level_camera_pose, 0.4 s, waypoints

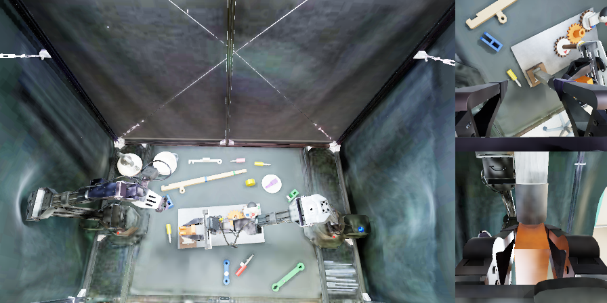R -152 1062 171, -99 -2 -10, 10 0 -99, 28. L -247 985 257, 36 93 5, 88 -33 -34, 60. Camera 1256, 2 90 45, 100 -2 0
R462765293401498490510500401028 L438746314536593505588467466060

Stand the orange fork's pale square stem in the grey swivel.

R462769293400498491509501400000 L438746314536593505588467466061
